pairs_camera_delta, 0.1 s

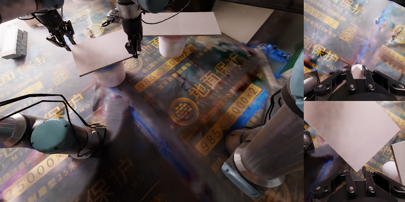R -70 -233 578, 4 43 90, 31 -86 40, 41. L -407 -277 606, 1 43 90, 30 -86 41, 41. Camera 651, -2 -43 -90

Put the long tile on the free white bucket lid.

R: position x=-17 y=+0 z=+0 rotation rx=+0.4 ry=-0.1 rz=+1.7 grip=-1 | L: position x=-8 y=-8 z=+7 rotation rx=+0.2 ry=+1.3 rz=+1.5 grip=-1
